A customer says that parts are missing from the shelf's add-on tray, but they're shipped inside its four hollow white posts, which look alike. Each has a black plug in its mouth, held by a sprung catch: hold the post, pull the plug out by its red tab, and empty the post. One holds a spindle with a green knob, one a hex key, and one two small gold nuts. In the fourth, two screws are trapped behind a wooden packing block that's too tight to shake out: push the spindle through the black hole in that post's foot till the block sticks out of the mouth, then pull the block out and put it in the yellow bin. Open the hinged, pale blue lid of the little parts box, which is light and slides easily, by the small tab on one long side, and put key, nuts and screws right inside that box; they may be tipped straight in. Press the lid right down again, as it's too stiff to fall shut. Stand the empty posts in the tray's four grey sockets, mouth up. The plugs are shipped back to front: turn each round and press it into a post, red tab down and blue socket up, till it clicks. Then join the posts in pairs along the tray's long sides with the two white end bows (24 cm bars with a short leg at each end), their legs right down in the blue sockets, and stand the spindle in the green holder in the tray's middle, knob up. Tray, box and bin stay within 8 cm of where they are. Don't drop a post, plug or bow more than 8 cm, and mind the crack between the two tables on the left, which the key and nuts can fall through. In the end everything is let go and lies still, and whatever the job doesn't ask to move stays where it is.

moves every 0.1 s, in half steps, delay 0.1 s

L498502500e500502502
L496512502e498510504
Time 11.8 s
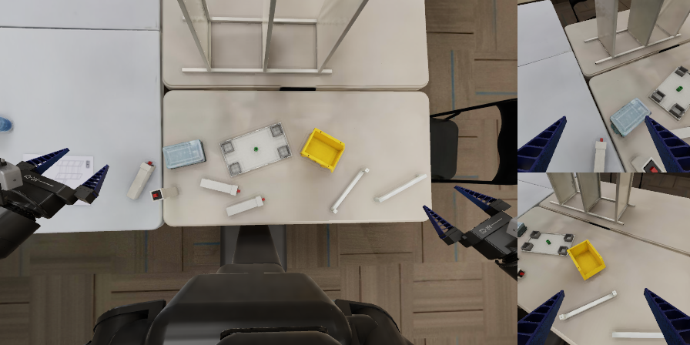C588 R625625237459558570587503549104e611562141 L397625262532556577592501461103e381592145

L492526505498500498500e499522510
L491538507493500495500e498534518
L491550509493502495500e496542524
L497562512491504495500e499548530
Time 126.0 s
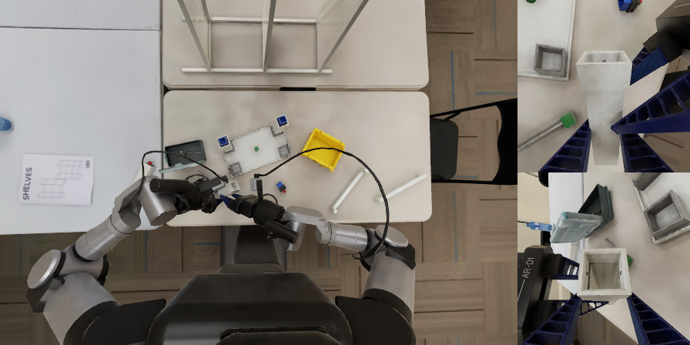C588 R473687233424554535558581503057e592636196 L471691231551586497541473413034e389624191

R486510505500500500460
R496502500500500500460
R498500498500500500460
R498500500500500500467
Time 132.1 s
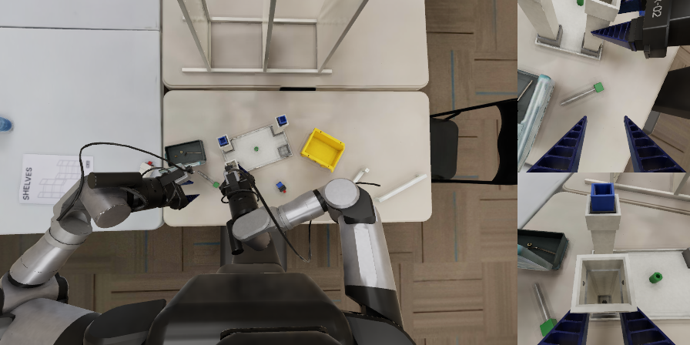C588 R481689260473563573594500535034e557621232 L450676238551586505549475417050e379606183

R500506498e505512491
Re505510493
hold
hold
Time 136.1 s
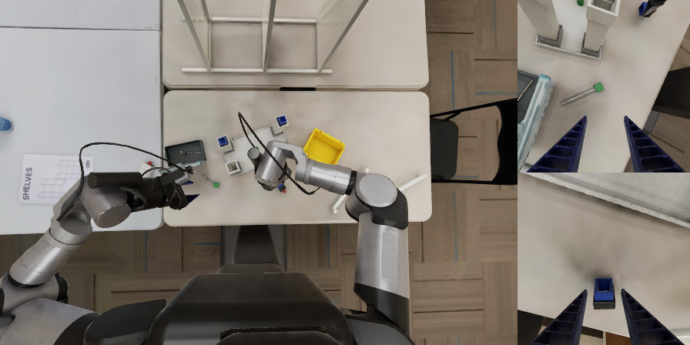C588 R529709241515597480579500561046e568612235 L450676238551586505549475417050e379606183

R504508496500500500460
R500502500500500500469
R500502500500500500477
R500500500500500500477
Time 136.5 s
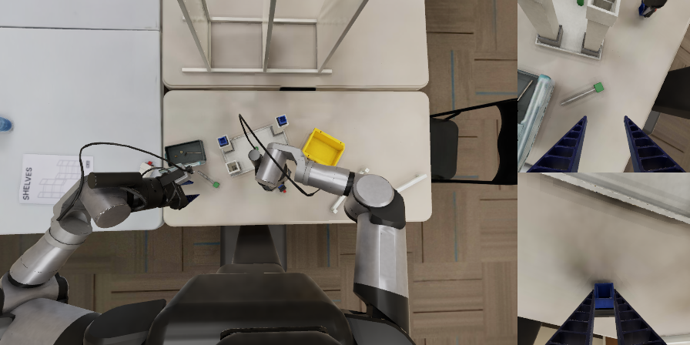C588 R529711240515597480579500561024e568613235 L450676238551586505549475417050e378606183

R500500500500500500477
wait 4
R500476500 L476504498499496506509
R500450500 L449506497497492510509
R498440516515504511490 L415510493493486515505
R497442526528506521490 L391512491492480519500
R500442536544508534490 L379516492492478523500
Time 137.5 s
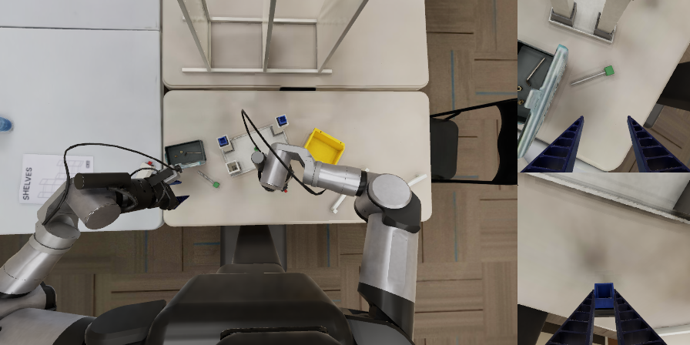C588 R529702242510599486581499559024e576608234 L436677238543590506557477421058e377600180

R496440543555510543490 L379518494492478523500
R498440536557510544490e624480419 L381528500492476523500
R496440537557510546490e611494402 L384536506492476523500
R500440534555512547490 L389550511494474523500
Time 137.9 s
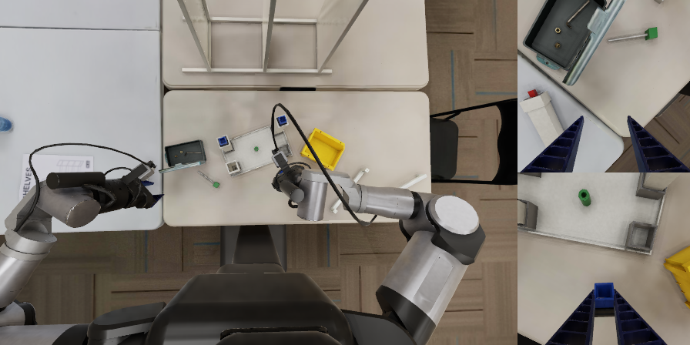C588 R529690254481594529586501552024e599602222 L411682238526596507573485433058e375594177

R501440534557514544490 L393558519496474522500
R499444530555512543490 L408560520496476519500
R499444532555510545490 L414558521496476519500
R495446531552504541490e522552381 L439544514497482512500
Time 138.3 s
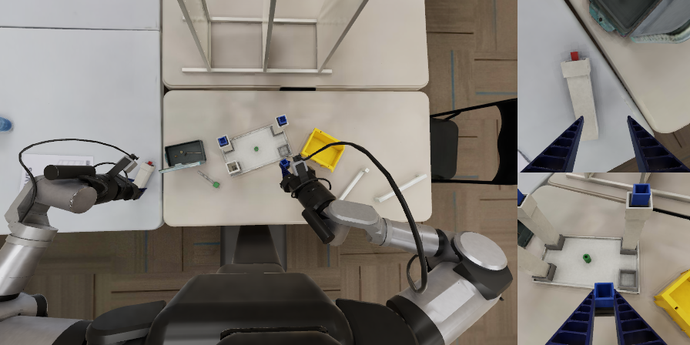C588 R528674265457558569588510546024e614606198 L387695243507600507586498450058e376599179

R493448527552498537490e504568379 L463530510499488506500
R484456520543488532490e489568393 L482514504498494504500
R478460516537480526490e467580391 L496506500
R471468511528472517490
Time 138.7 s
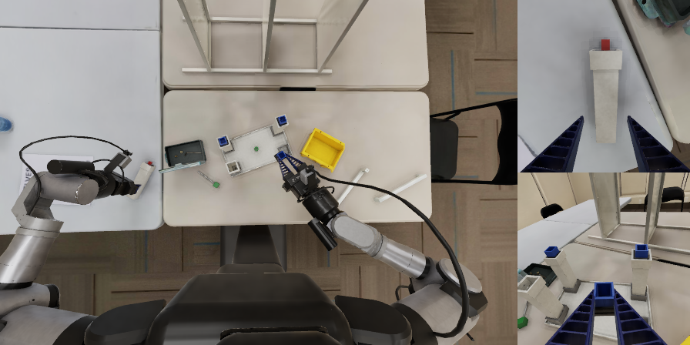C588 R521662269439519576579514560024e611620177 L382698244503600507589500455058e377603182

R471474509519472512490
R489484511511482507490 L502502498
R476480502510472503490
R445472492512452499490
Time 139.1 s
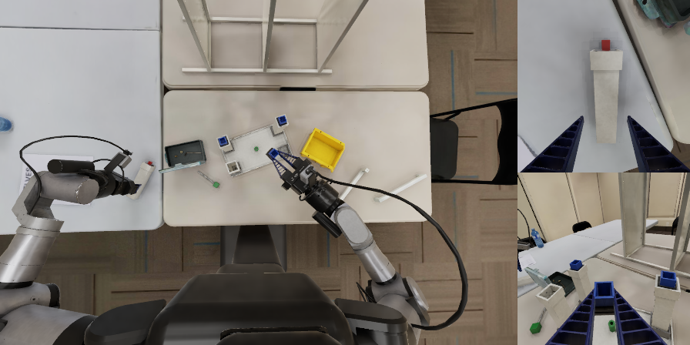C588 R515659269424509565565511575024e600634167 L382698244503600507589500455058e377603182

R426466487511438493490
R420470482509432487490
R415472477506428483490
R413474475506426481490
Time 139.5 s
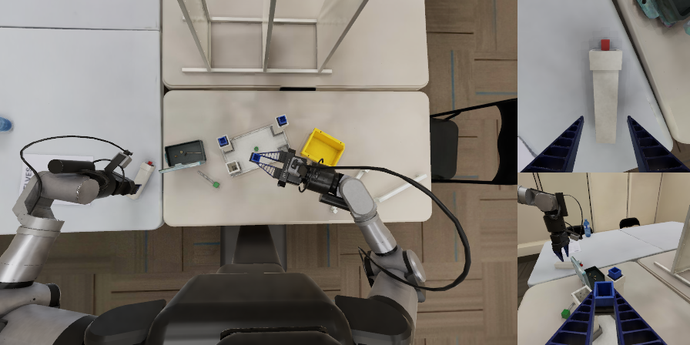C588 R496653262402513517517503598024e596633192 L382698244503600507589500455058e377603182

R417476478508432483490
R421476478508436483490
R442482484505452487490
R461484494503468494490
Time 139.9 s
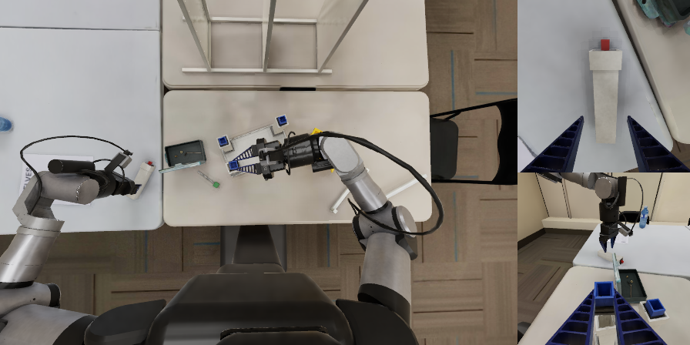C588 R482649257406523476475499597024e586627217 L382698244503600507589500455058e377603182

R484496498500486496490
R494496503
hold
hold
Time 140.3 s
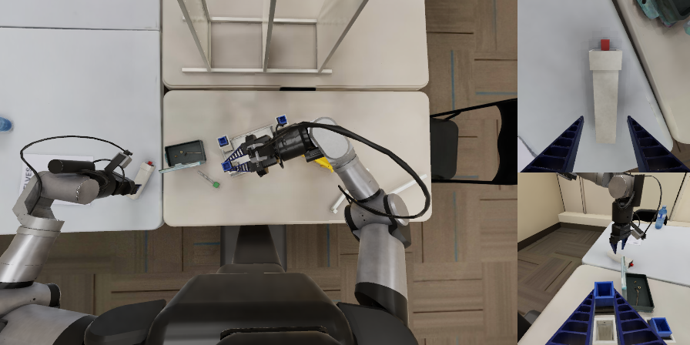C588 R479648256409526467466499594024e579623225 L382698244503600507589500455058e377603182

hold
R504526502
R506554503502502498490
R508566499
R506562499
R504550498
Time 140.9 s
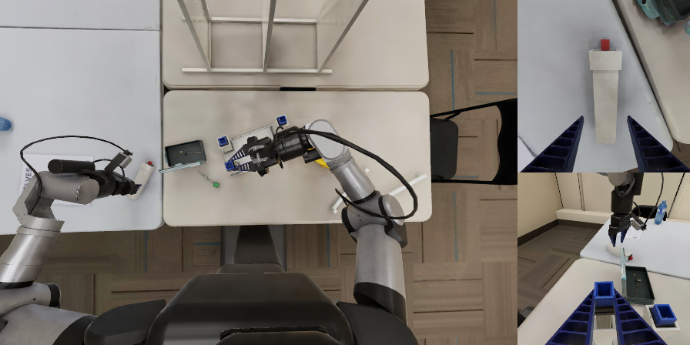C588 R480658257409527468466498594024e578626223 L382698244503600507589500455058e377603182

R502536498
R500526498e498496504
R500524498e499494506
R500522502
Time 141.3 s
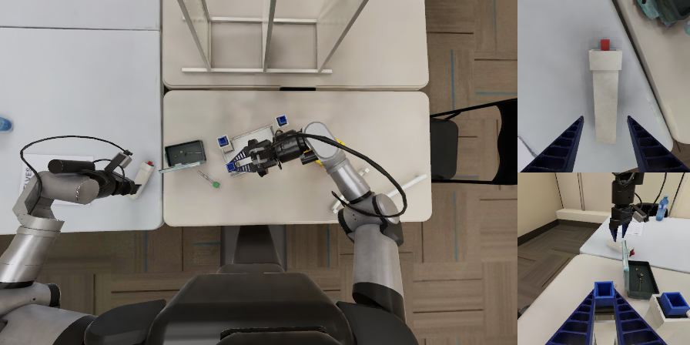C588 R480665257409526468466498594024e576627223 L382698244503600507589500455058e377603182

R498518500
R498516498
R500518498
R500518498
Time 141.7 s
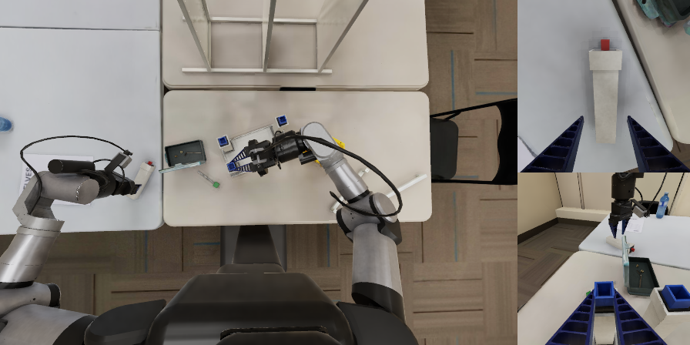C588 R480669257409527468467498594024e574627224 L382698244503600507589500455058e377603182

R500518498
R500512498e499494506
R500508498e503492506
R502508500
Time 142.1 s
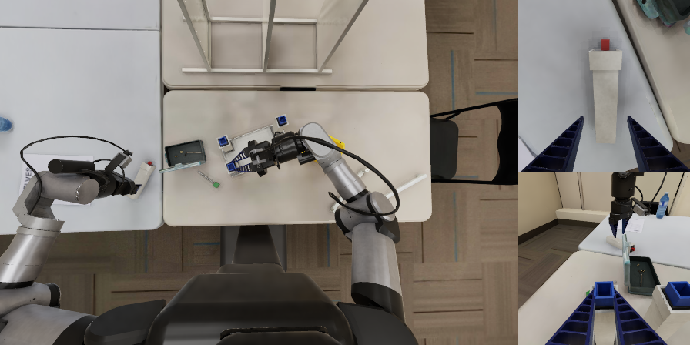C588 R480670257409526468466498594024e574627224 L382698244503600507589500455058e377603182

R502506500
R502506500
R502508500
R502506500
R502506500
R502506500
R502506500
R502506500
R502506500
R502506500
R502506500500500498517
R502506500500500498517
R502504500500500498513
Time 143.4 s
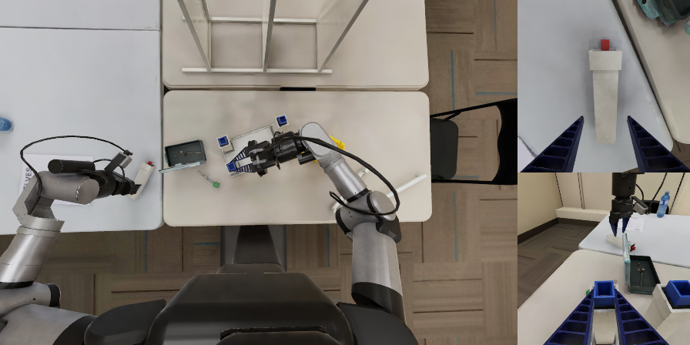C588 R480672257409527468466499594038e574626224 L382698244503600507589500455058e377603182

R498496500
R498496500
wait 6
L502518502
L504536504502502500500
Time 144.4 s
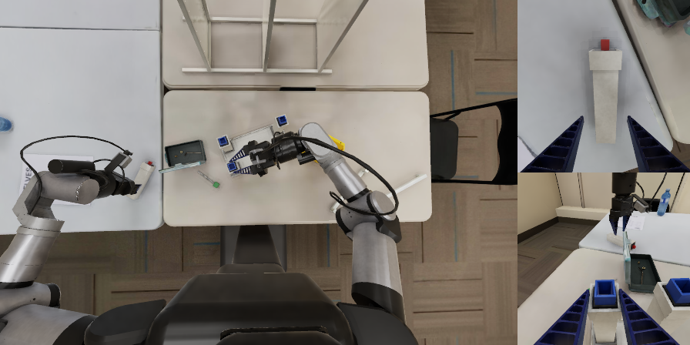C588 R480671257409527468466499594040e574626224 L382700244503600507589500454058e378604182

L502544502
L498544502
L498538502
L498532502
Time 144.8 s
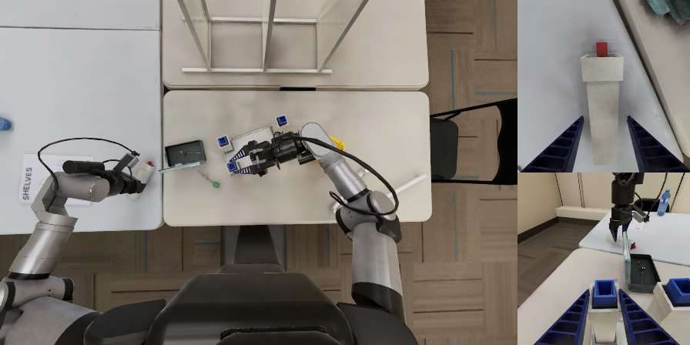C588 R480671257409527468466499594040e574626224 L383708245503600507588500453058e380609183

L498516502500498500460
L498504500500498500460
L496500500500500500460
L496500500500500500467
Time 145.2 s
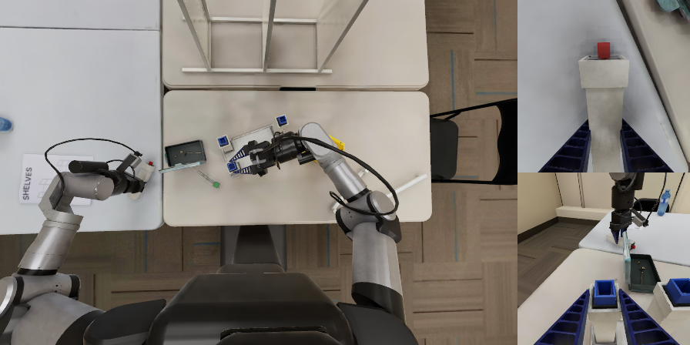C588 R480671257409527468466499594040e574626224 L383711245504600507588500453034e381612184

L498500500500498500467
L498500500500498500467
hold
hold
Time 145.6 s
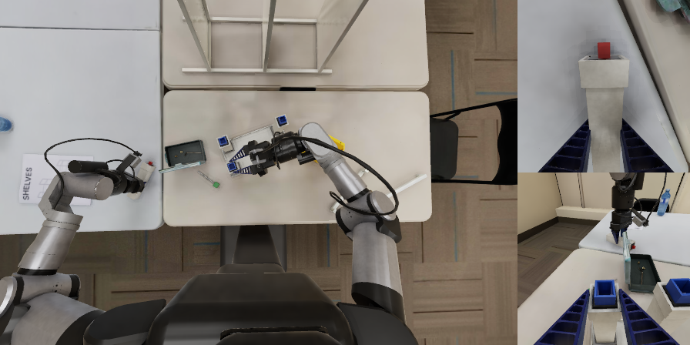C588 R480671257409527468466499594040e575626224 L383711245504600507589500454034e380610183

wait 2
R508478503 L500472500
R519458506498502500500 L500444500
R514446517488514497500 L508430519510508499490
R504444522477524492500 L519432530518516498490
R497436528467534487490 L536426553530526499490
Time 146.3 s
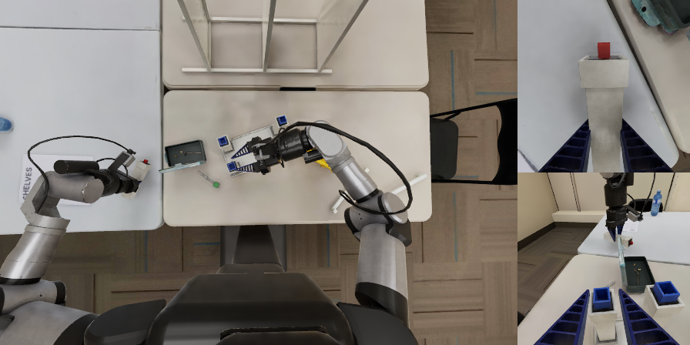C588 R482662260408527473474507596040e580623224 L384700247504599512587502451034e378604182

R492428535460544482490 L548418573540534498490
R474434539461542474495 L559412580546540499490
R462446540464536467500 L560412578548540499490
R474468523482518480500 L538450540526522499490
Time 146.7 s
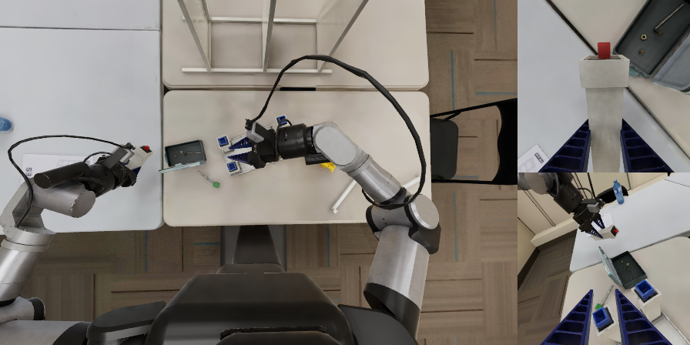C588 R478647270409540495513542590030e586610228 L395680265514589543570522432034e376596176

R469480527483514476500 L546454535526524503490
R456486543470526459500 L570434555541540508490
R456472539483518468500 L596426558547548511490
R472488525490510479500 L603436548546550517490
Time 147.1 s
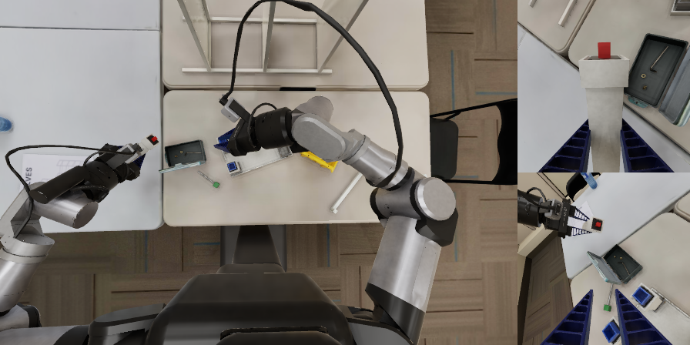C588 R471643275417556498532551580030e580598237 L405670274520579558553541426034e375596174

R491502513493506489500 L621444538544552522490
R497500506 L628446535545554526490
R502506502 L630450531545552524490e514552519
L621452528543550524490e513544527
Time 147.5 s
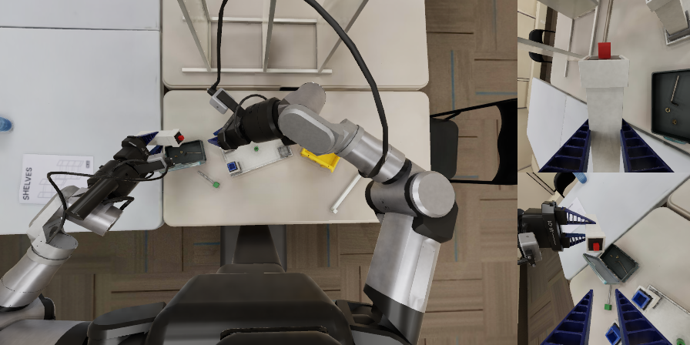C588 R469642278421562499539551577030e574592240 L431657284534559573509575435034e377603175

L592464519530536517490
L564472514521524510490
L533488507510512503490e500492516
L512494501e497486508
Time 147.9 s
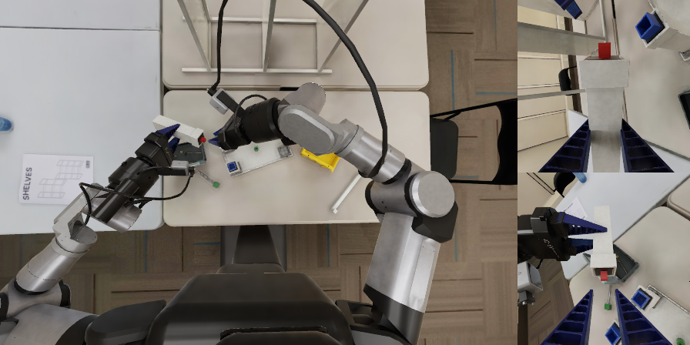C588 R469642278421562499539551577030e574592240 L445652287544550575491585448034e379607179

hold
hold
hold
R490510499
R478520498
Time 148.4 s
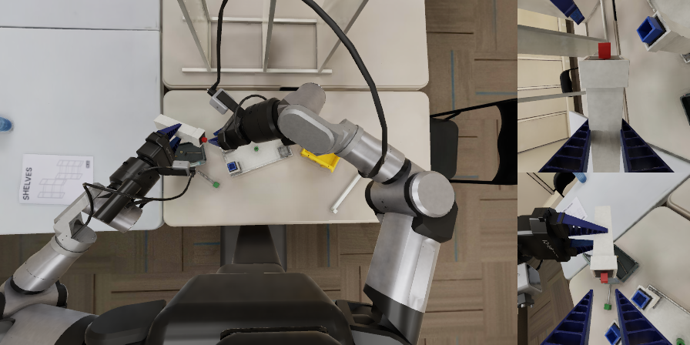C588 R468643278421562499539551577030e573593240 L445652287544550575490585448034e378606180

R476522498500500498500
R480520500
R482514502
R482514502
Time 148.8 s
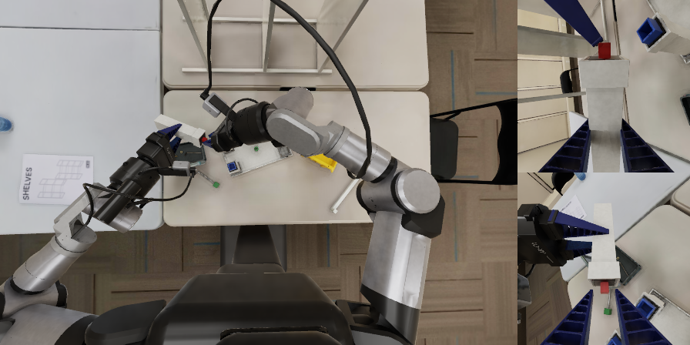C588 R463647277422562498539551577030e569594241 L445652287544550574490585448034e378606180

R490508501500500500470
R498502502500500500470
R498498502500500500484
R498498502500500500490
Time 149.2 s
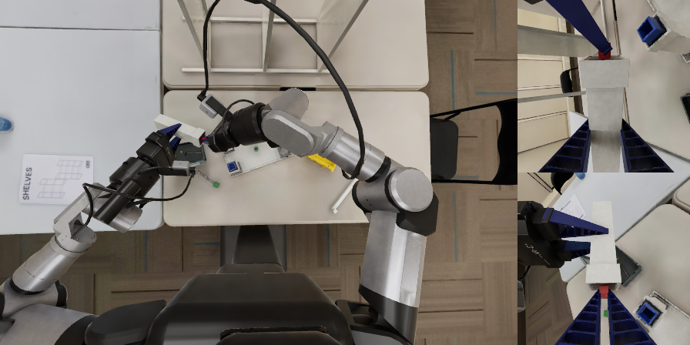C588 R462649277422563498539551577011e567595241 L445652287543550575490585448034e378606180

R498498502500500500490
R500498502500500500490
R500496502
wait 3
R510496497
R521496492
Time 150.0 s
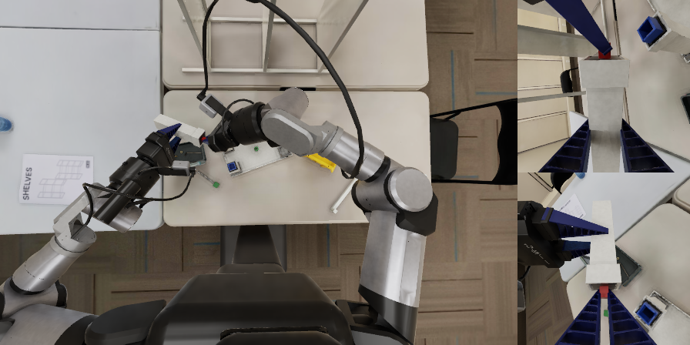C588 R462648277422563498539551577011e569595241 L446651287544550575490585449034e378606180

R539496484 L498504500
R554498476 L490506501e495484507
R546498479 L492506501e495482507
R532500483
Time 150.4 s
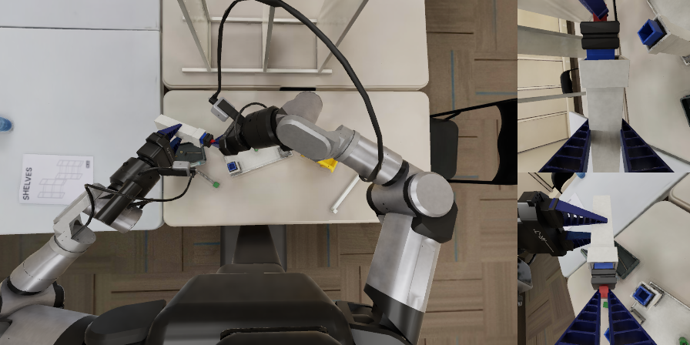C588 R470647274422563499539550577011e576594239 L446652287544550575491585448034e378605180

R517500486506494497490 L492498505493488489490
R509502487510490495490 L485496510485478473490
R501508492508494497490 L477492512480468460490
R500516498506500501490 L469494515475460452490
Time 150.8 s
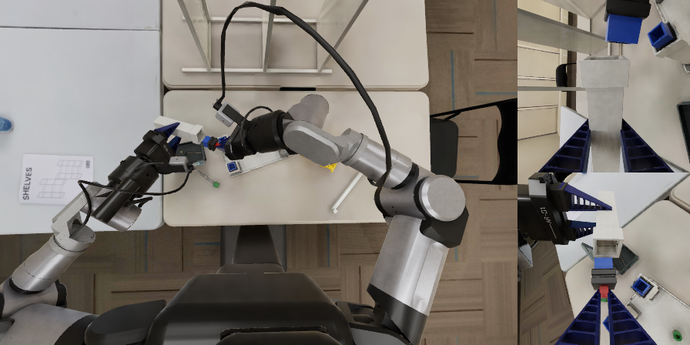C588 R472646272423563499536546581011e580594238 L443651288542550576514579440034e379607180

R502520502497510508490 L475494513480468464490
R507524505489516513490 L481494508487478475490
R506518501491510509490 L490496505495490488490
R504510498 L496500502
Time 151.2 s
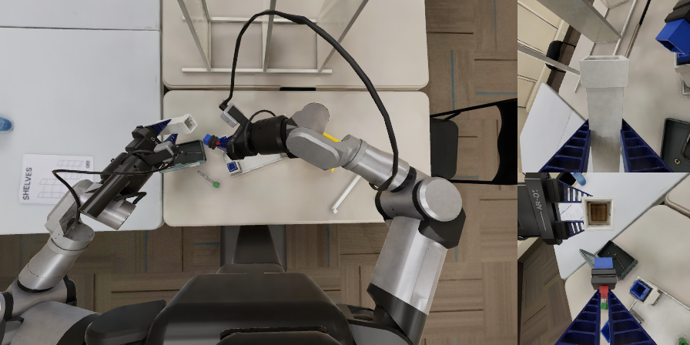C588 R473650273419558503539551577011e582597236 L440650290539550577539567437034e380610179

hold
R502504496
R501504494
R502504496
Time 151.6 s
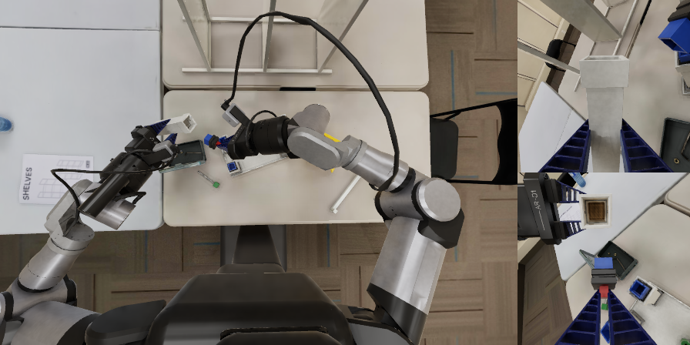C588 R472649274418558503539551577011e582597236 L439650290539550577539567436034e380610179

R502504498
hold
hold
hold
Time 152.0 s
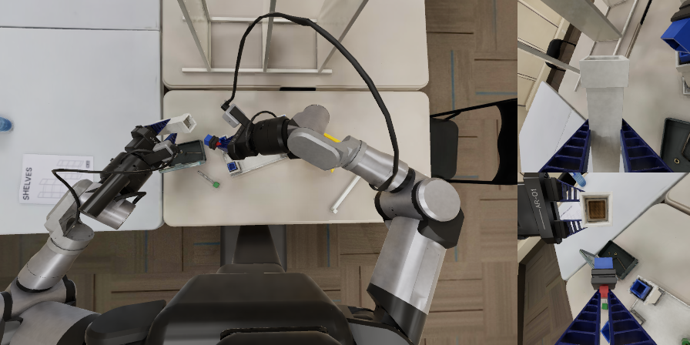C588 R473650273418558503539551577011e583597235 L439650290539550577539567437034e380610179

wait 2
R523512488506500497490
R546522477510502497490
R577536462516502494490
R593546448519502494490
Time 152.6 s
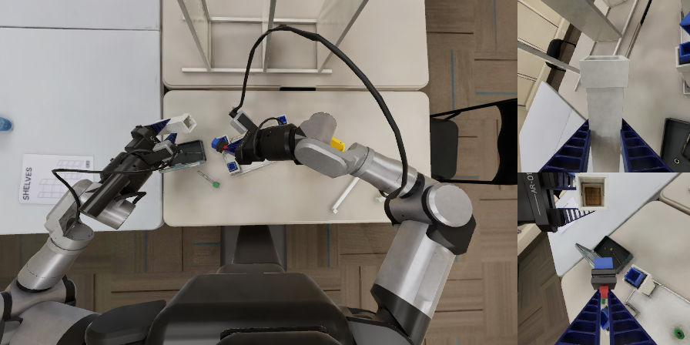C588 R482654270420559509541544580011e592596230 L439650290539550577539567437034e380610179

R602552439521502492490
R604552437521502492490
R604550439519502494490e577494408
R604552439519502494490e566494403
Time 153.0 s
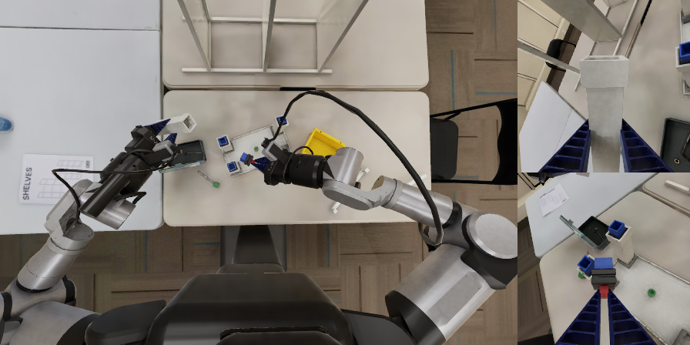C588 R502664260424562519545529584011e607593216 L439650290539550577539567437034e380610179

R601556443519502494490
R597560444517502494490
R591574446515504492490
R587582449513504493490
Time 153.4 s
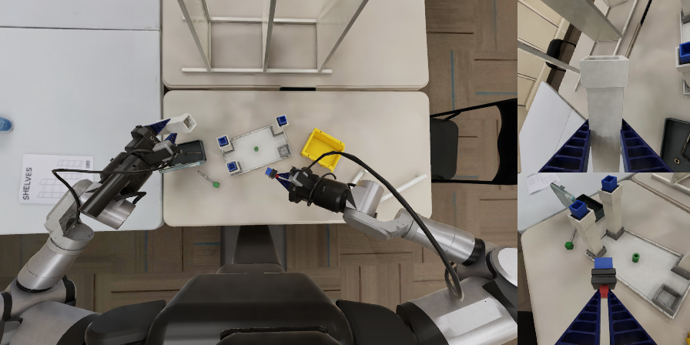C588 R523676249427561530547514587011e618591199 L439650290539550577539567437034e380610179

R582592453511504493490
R582600457511502493490
R565588463508502495490
R551572473505502493490
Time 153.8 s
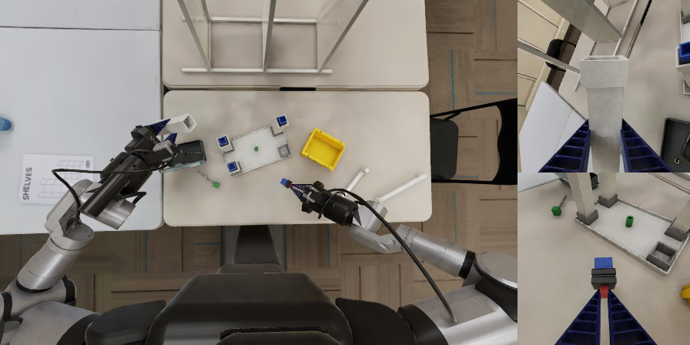C588 R539695239430561537549503587011e620593194 L439650290539550577539567437034e380610179

R527554485506500495490
R513546493
R504538500
R504536502
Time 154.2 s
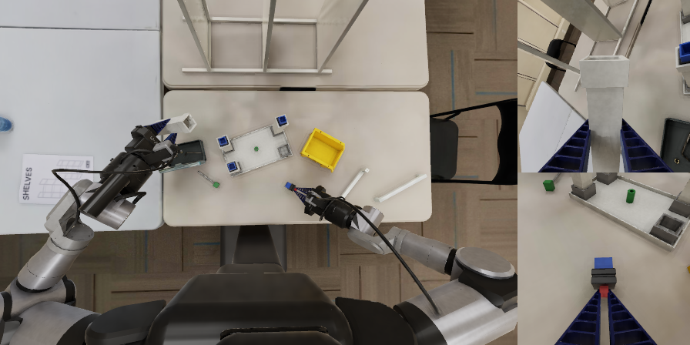C588 R545707236432562538549500587011e618600193 L439650290539550577539567437034e380610179

R500520504
R500504504
R499498506
R498498504
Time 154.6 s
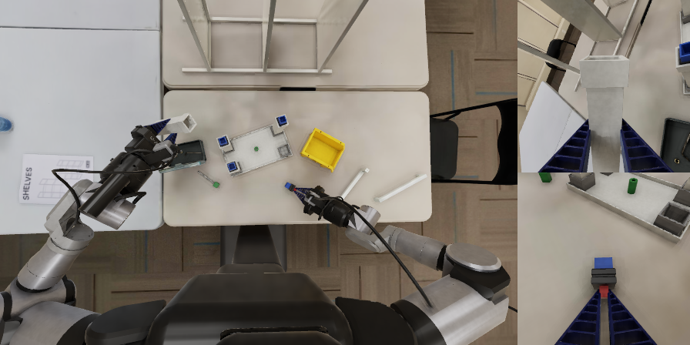C588 R545710236432562538549500587011e617602194 L439650290539550577539567437034e380610179

R498498504
R498498504
R498498504
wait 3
R500500500500500500520
R500500500500500500520
R500500500500500500514
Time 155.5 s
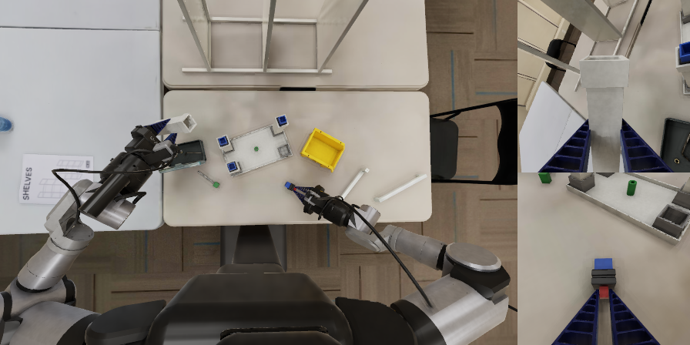C588 R545709236432562539549500587021e617602194 L439650290539550577539567437034e380610179

hold
hold
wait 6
R515482490
R530466483
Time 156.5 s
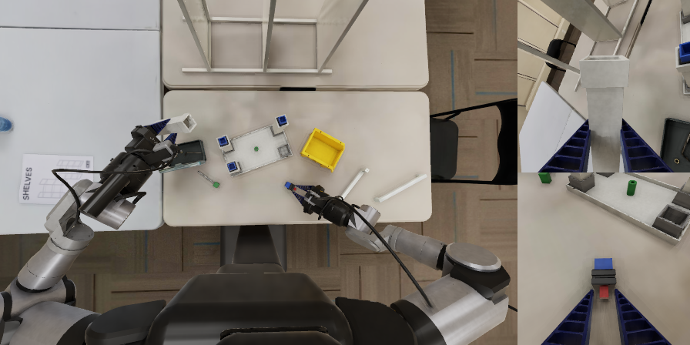C588 R546708236432562539549500587029e618601194 L439650290539550577539567437034e380610179

R528470483
R517478488
R505484493500502502500
R500486498
